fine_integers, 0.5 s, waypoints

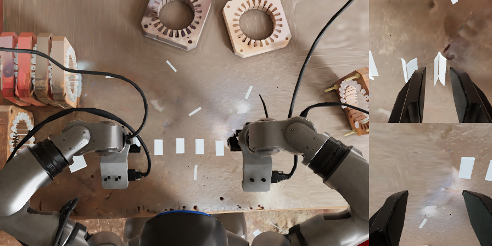R 208 -126 74, -1 -1 -100, -1 100 -1, 55. L 206 136 21, -3 0 -100, -1 100 0, 24. Camera 155 16 863, 12 -2 -99, 0 -100 2
20832,-12575,7395,136,-31303,201,5462,20626,13602,2146,106,-31160,-65,2441

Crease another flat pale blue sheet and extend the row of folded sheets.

20834,-12585,7391,127,-31293,213,5612,20941,13434,2456,167,-31320,70,2328
